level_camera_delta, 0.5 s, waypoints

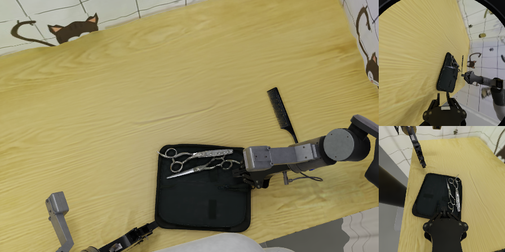R 105 1024 176, -71 70 -8, -12 0 99, 0. L -86 1025 54, 67 61 43, 51 -79 33, 22. Camera 1078, 0 96 27, 100 0 0

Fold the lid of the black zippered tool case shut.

R512517494499499503500 L500500500500500500501
